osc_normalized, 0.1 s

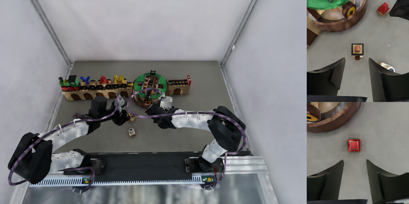R 256 -104 56, 70 -11 -70, -13 -99 2, 51. L 258 109 93, 48 -71 -51, -82 -57 1, 51. Camera -184 -23 902, 54 -2 -84, -2 -100 2

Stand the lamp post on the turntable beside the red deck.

[0.000, 0.000, 0.000, 0.000, 0.000, 0.000, -0.23, 0.000, 0.000, 0.000, 0.000, 0.000, 0.000, -0.22]
